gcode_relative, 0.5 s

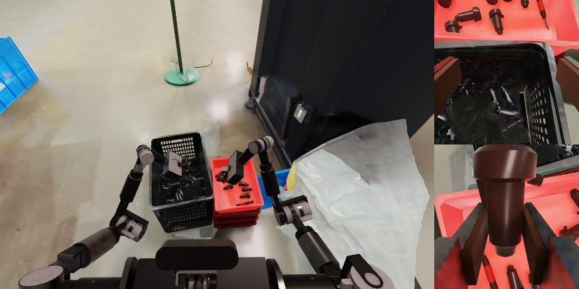R 542 -82 442, 4 42 -91, 100 -9 0, 20. L 575 86 440, 2 -71 -70, -99 -10 8, 61. Camera -84 -36 1415, 67 -1 -75, -1 -100 0

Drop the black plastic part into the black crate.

T1 G91 G1 X0.0 Y0.0 Z0.0 A0.0 B0.0 C0.0 S0.0
T2 G91 G1 X-28.4 Y-119.3 Z12.8 A-4.2 B-4.2 C-9.1 S60.5
